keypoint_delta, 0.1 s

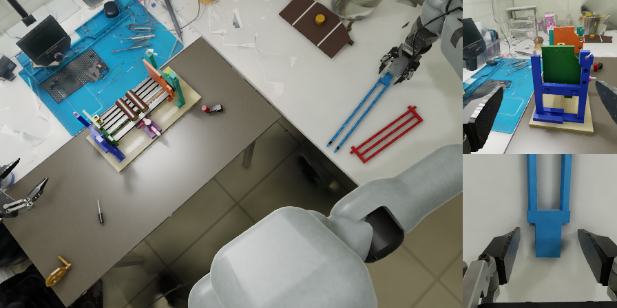R 500 1059 545, -4 100 -5, -77 0 63, 57. L -481 861 197, 53 17 83, 84 -1 -54, 84. Camera 1074, 0 96 26, 100 0 0

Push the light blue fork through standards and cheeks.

R500501500497500502505500496 L500500500503500498496500502
